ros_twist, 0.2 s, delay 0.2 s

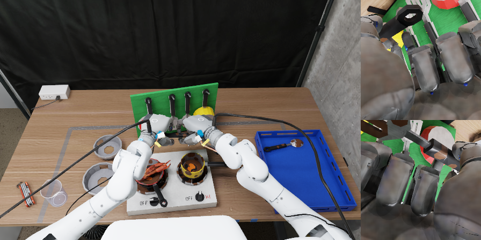R 546 -21 198, 22 37 -90, -97 -3 -25, 15, tips -59 -151 230, -56 -174 230, -30 -144 134, -9 -147 130, 10 -154 122. L 542 14 210, 31 -15 -94, 95 7 30, 32, tips -62 147 224, -61 188 225, -30 153 127, -9 155 123, 10 161 115. Camera -88 3 1013, 66 -3 -75, -4 -100 0

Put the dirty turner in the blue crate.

right_twist: {linear: {x: 0.000, y: 0.000, z: 0.000}, angular: {x: 0.00, y: 0.00, z: 0.00}}
right_gripper: {position: 0.000}
right_thumb: {thumb_x: 0.000, thumb_y: 0.000, thumb_z: 0.000}
right_index: {index_x: 0.000, index_y: 0.000, index_z: 0.000}
right_middle: {middle_x: 0.000, middle_y: 0.000, middle_z: 0.000}
right_ring: {ring_x: 0.000, ring_y: 0.000, ring_z: 0.000}
right_little: {little_x: 0.000, little_y: 0.000, little_z: 0.000}
left_twist: {linear: {x: -0.141, y: 0.070, z: 0.031}, angular: {x: 0.00, y: 0.00, z: 0.00}}
left_gripper: {position: 0.034}
left_thumb: {thumb_x: 0.000, thumb_y: 0.000, thumb_z: 0.000}
left_index: {index_x: 0.000, index_y: 0.000, index_z: 0.000}
left_middle: {middle_x: 0.000, middle_y: 0.000, middle_z: 0.000}
left_ring: {ring_x: 0.000, ring_y: 0.000, ring_z: 0.000}
left_little: {little_x: 0.000, little_y: 0.000, little_z: 0.000}
